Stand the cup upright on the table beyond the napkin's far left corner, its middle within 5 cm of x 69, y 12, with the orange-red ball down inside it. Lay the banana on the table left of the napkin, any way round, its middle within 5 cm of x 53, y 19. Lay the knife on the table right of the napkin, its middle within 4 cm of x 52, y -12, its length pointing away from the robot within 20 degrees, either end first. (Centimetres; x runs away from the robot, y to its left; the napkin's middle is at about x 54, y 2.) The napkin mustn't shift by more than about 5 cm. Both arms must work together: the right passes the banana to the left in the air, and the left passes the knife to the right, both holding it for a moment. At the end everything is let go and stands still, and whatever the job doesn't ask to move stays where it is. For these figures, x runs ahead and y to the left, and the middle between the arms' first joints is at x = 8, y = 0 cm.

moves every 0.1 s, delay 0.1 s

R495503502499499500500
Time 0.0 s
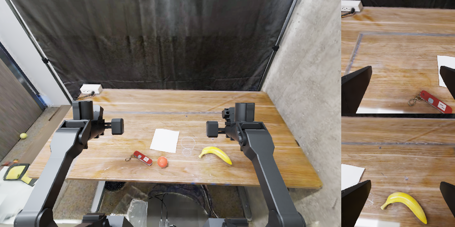C545 R555630362499567574600503499087 L430628364499562579600501501087

R481514507495497502500
R461527512490493503500
R443538513486490503500
R426548509482488502500
R417555501480488499500
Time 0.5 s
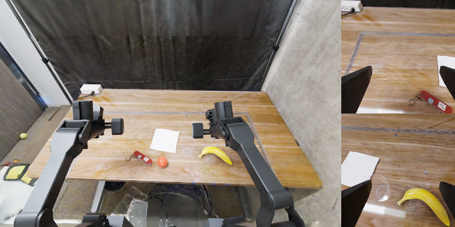C545 R537642366488577562599507510086 L430628364499562579600501501086

R413559489481487497500
R415560478482487495500
R424557470484488493500
R438549467488490492500
R455538470491493493500
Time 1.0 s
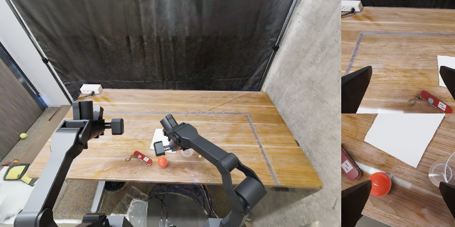C545 R497671356486594532596504529086 L430628364499562579600501501086

R473524481495496495500
R490509493498498498500
R498501499
hold
hold
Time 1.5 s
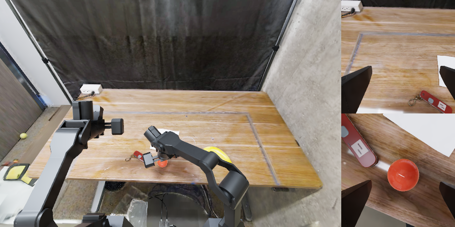C545 R488679349490596526594501534086 L430628364499562579600501501086

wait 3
R499504502500500500495
R498508505500500500495
R498511505500501500491
R498512504
R499513503
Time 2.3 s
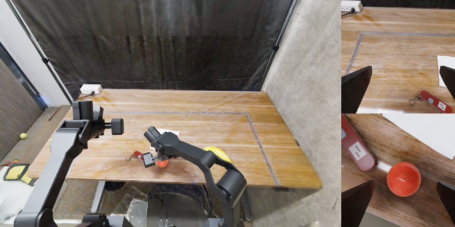C545 R487682351490596526594501533076 L430628364499562579600501501086

R500513503
R500513502
R500512501
R499512501
R499511502
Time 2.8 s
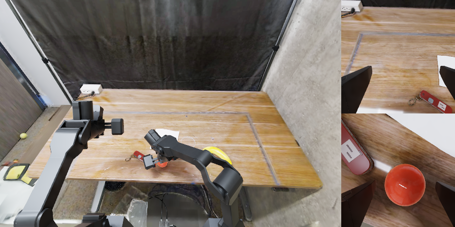C545 R487688351490596526594501533076 L430628364499562579600501501086

R500508501500500500495
R500502500500500500495
R500500499500500500490
R500500500500500500490
R500500500500500500490
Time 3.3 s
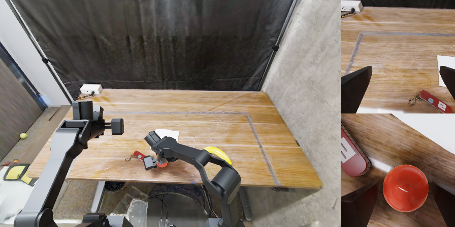C545 R487691352490596526594501533061 L430628364499562579600501501086

R500500500500500500490
R500500501500500500490
R500500500500500500490
R500500500500500500495
R500501500500500500490
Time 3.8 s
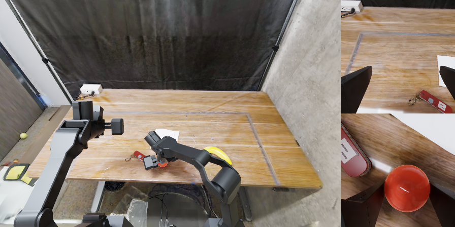C545 R486690352490596526594501533050 L430628364499562579600501501086

R501501500500500500495
R500500500500500500495
R501492500500500500495
R500485500500500500505
R500476500
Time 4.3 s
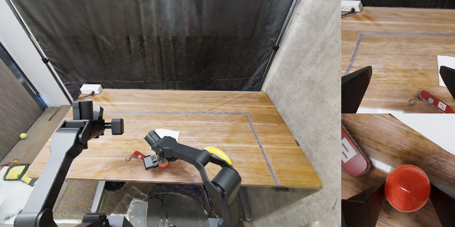C545 R487689352490596526594501533050 L430628364499562579600501501086

R500470500
R500481500
R500494500
hold
hold
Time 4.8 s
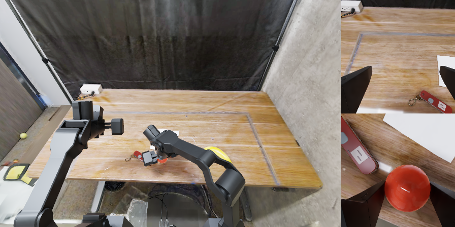C545 R486680352490596526594501533050 L430628364499562579600501501086

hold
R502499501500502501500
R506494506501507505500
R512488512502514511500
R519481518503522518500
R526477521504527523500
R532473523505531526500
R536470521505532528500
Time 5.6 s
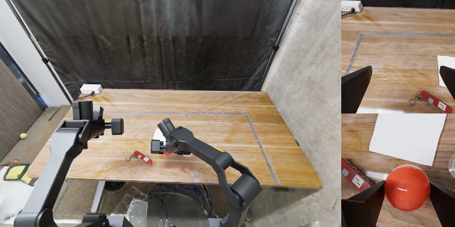C545 R495673360476590537597525500050 L430628364499562579600501501086

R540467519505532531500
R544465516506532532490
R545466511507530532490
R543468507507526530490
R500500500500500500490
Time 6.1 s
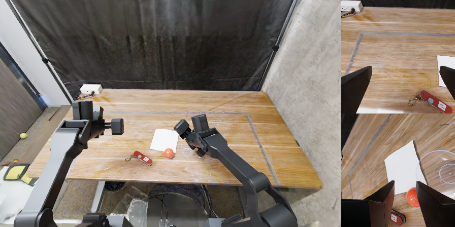C545 R516656369463568564558570459029 L430628364499562579600501501086

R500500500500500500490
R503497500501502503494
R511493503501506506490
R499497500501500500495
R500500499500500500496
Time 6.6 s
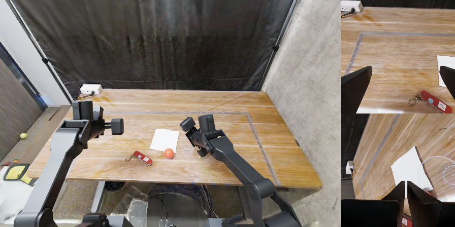C545 R518654369462565566552574457004 L430628364499562579600501501086

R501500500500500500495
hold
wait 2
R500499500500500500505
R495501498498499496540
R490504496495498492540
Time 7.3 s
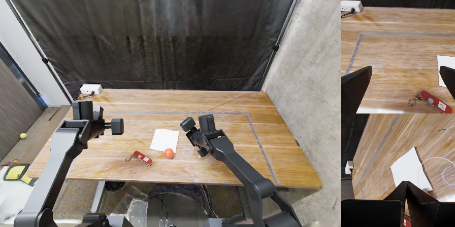C545 R518654369462565566553573457006 L430628364499562579600501501086

R486505495493498489540
R487506496492498489540
R488506496493498489537
R489506496493498490524
R488507496493498490500
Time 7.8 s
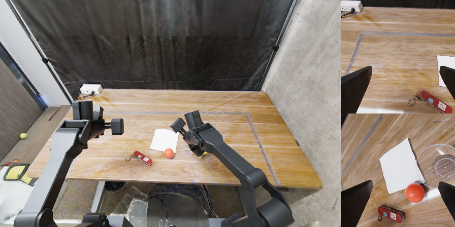C545 R511656367472578556567558453086 L430628364499562579600501501086

R488507496493497489500
R489508496494497490500
R490508497494498491500
R489509497494498491500
R492508497495499493500
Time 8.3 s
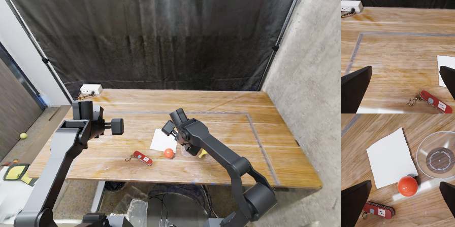C545 R506660365484587546578540451087 L430628364499562579600501501086

R492509497496499493500
R492510497496499493500
R491511497495498492500
R492511498495498492500
R495507499497499495500
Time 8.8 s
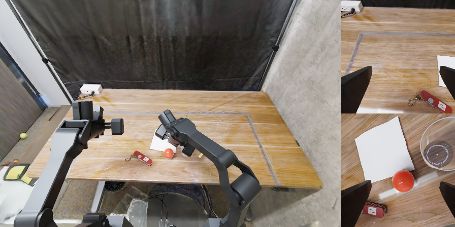C545 R501665363494592538584525451087 L430628364499562579600501501086

R496507499498499496500
R495509499497499496500
R495509498497500495500
R496508498497500496500
R496507499497499496500
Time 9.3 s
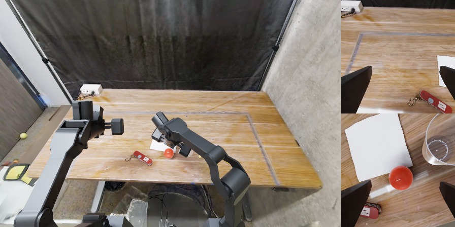C545 R499669362501594534586516452087 L430628364499562579600501501086

R496506500498499497500
R497506499498499497500
R497506499498500497500
R497505499498500497500
R498504500
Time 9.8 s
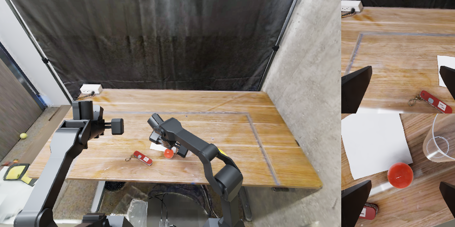C545 R497672362506595530588509453087 L430628364499562579600501501086

R498504500499499498500
R498505500
R499504500499500498500
R498504499498500497500
R498504499498499497500
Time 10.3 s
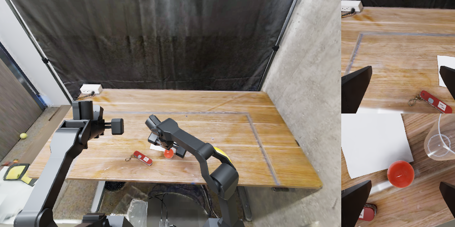C545 R496674361509595528588506453087 L430628364499562579600501501086

R498505499
R498504499499500498500
R498504499
R498504500499500498500
R499504500
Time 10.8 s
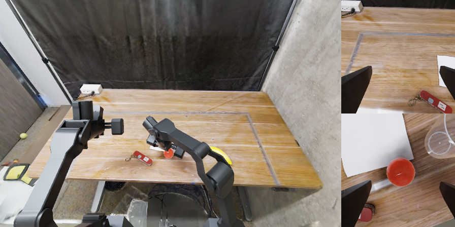C545 R494675361512596526589502454087 L430628364499562579600501501086

R499502500
hold
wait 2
R500506502499500499495
R500511504499500499495
R501513506499500499494
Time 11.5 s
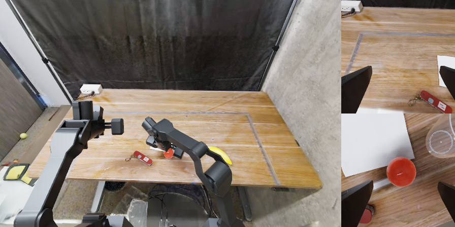C545 R494677361513596525589500454081 L430628364499562579600501501086

R500512506
R501512505
R500513504499501499500
R500513503
R500513503
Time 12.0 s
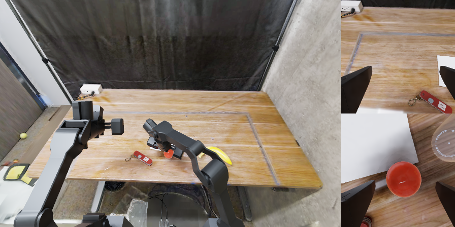C545 R494684363514596524588498453077 L430628364499562579600501501086

R501514503
R501515502
R501513502
R501511502
R501507501
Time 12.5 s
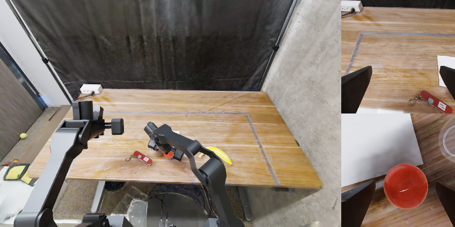C545 R495690364515596524588498453077 L430628364499562579600501501086

R500503500500499500495
R500500500500499500495
R500500500500500500490
R500499500500500500490
R500499500500500500490
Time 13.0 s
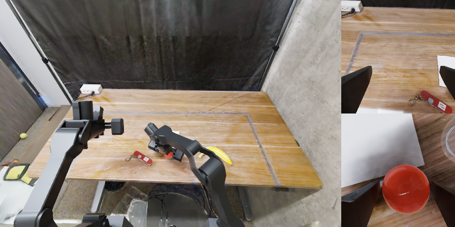C545 R495692364515596524588498453061 L430628364499562579600501501086

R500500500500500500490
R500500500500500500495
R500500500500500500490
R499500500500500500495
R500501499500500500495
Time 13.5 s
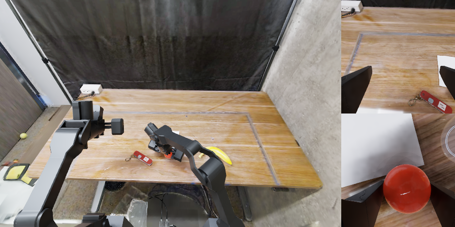C545 R495692364515596524588498453052 L430628364499562579600501501086

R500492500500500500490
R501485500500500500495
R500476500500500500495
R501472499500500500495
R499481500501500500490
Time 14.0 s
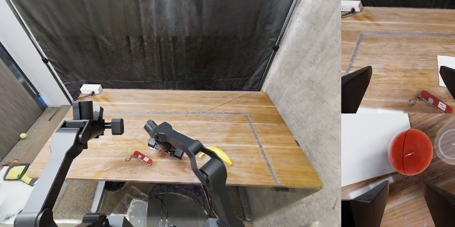C545 R495685365515596524588498453043 L430628364499562579600501501086

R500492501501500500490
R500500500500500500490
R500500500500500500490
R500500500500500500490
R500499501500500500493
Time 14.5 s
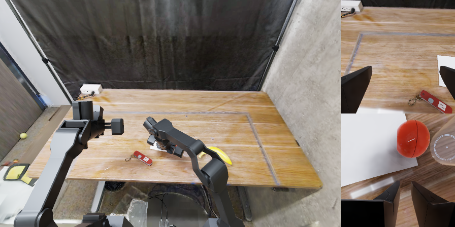C545 R495681365515596525588498453018 L430628364499562579600501501086

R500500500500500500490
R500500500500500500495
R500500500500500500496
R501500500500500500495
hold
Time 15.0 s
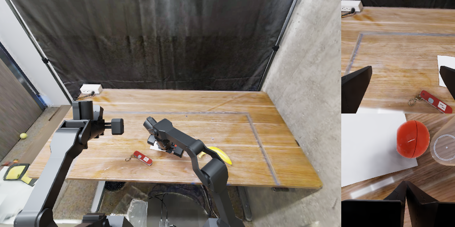C545 R495681365515596524588498453000 L430628364499562579600501501086

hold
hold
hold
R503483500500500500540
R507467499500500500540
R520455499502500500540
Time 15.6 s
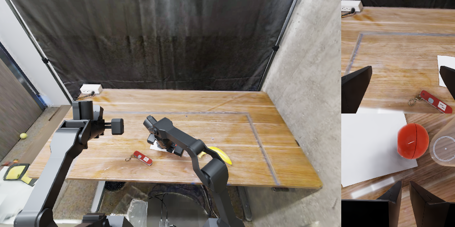C545 R495678365514596525588499453021 L430628364499562579600501501086

R531453499502500500540
R542459499503500500537
R548464498504500500524
R551467498504500500500
R551467499504500500500
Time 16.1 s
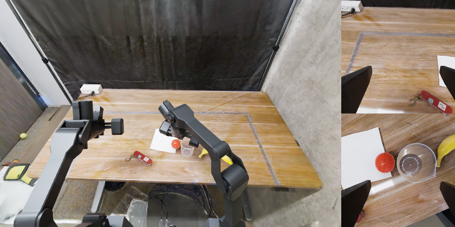C545 R513656365514595529588502453087 L430628364499562579600501501086

R551467498504500500500
R550468498504500500500
R544472498503500500500
R538475498503500500500
R521486498
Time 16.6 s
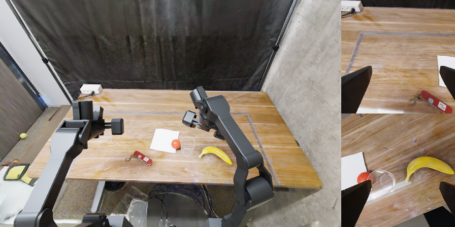C545 R537640365512593535588506453087 L430628364499562579600501501086

R507496499
hold
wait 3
L502501502
L506503506501502500500
L513506513502504500500
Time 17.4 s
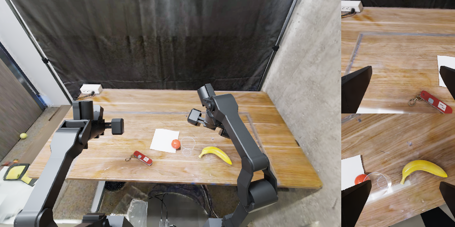C545 R541638364512593536589506454087 L430628365499561579600501500086

L521509519504507500500
L529512524505509500500
L536515526505510500500
L544517525506511499500
L550521523506513499500
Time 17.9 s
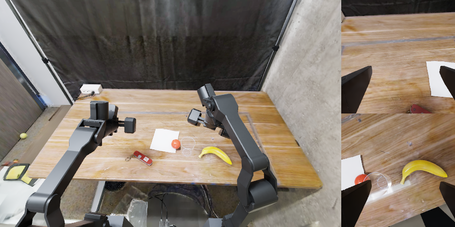C545 R541638364512593536589506454087 L444634375511556582599501486086

L555522520507514498500
L560523515508514498500
L562524508508514497500
L564525501507515497500
L563526495507515497500
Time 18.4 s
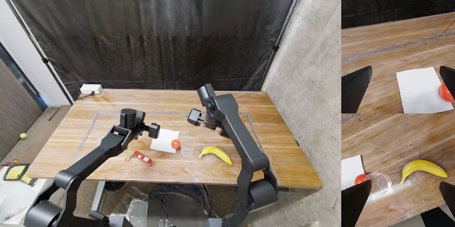C545 R541638364512593536589506454087 L473646382533544583593501463086

L561524488507515497500
L557524483507514496500
L552522479506513496500
L546519476505512496500
L538516475504511497500
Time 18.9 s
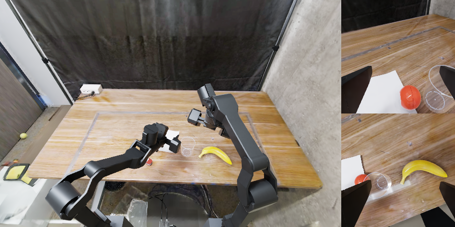C545 R541638364512593536589506454087 L502657374555532577581501442086

L532514477504509497500
L525512480503507497500
L517508485502505498500
L510504490502504499500
L504502496
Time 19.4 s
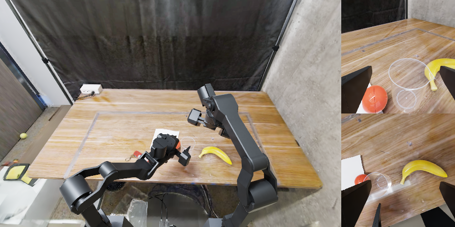C545 R541638364512593536589506454087 L515663364566525571573501431086

hold
hold
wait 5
L503505501499499500500
L505510502499497500500
L506511502500497500500
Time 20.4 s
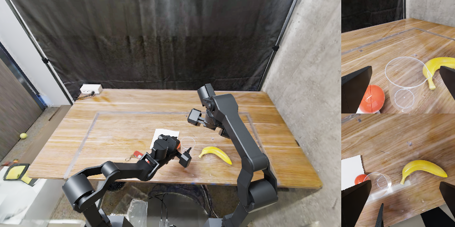C545 R541638364512593536589506454087 L516665364566526570572502431086

L505511503500497499500
L505511504500497499500
L506510503
L504506502
L503505503500499500500
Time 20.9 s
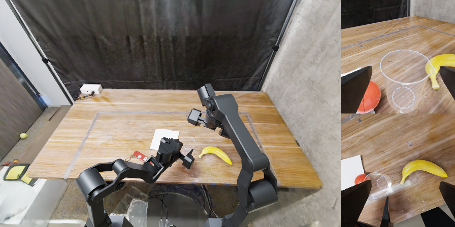C545 R541638364512593536589506454087 L518670365563525573575502434086

L504507503
L504506503
L503505503
L503505504
L503505504
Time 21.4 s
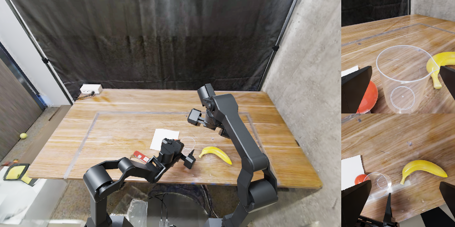C545 R541638364512593536589506454087 L520674367563526574576501435086

L503503503
L502501502
L502501502
L502503502
L502503502
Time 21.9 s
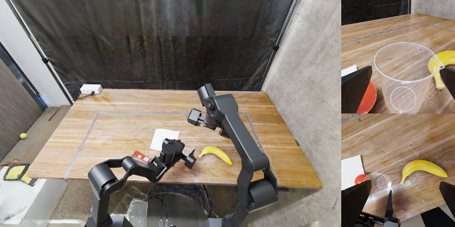C545 R541638364512593536589506454087 L521675368563526574576501435086

L501503503
L503502503
L502502503
L502503502
L501504502
